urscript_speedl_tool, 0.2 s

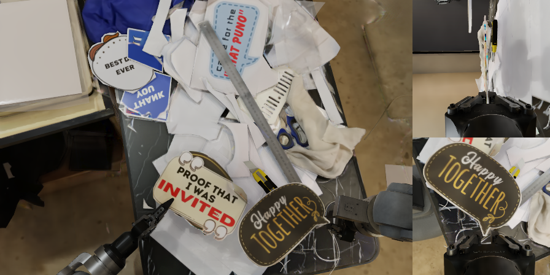R 280 1131 104, -20 98 5, 22 -1 98, 17. L -85 1172 154, 71 12 70, -9 99 -7, 5. Camera 1245, 0 97 26, 100 0 0

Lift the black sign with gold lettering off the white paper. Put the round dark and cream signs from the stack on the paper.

speedl(in_tool([0.000, 0.000, 0.000, 0.00, 0.00, 0.00]), a=5) # right
rq_move(255) # right
speedl(in_tool([0.143, 0.001, -0.016, -0.04, 0.02, 0.01]), a=5) # left
rq_move(255) # left
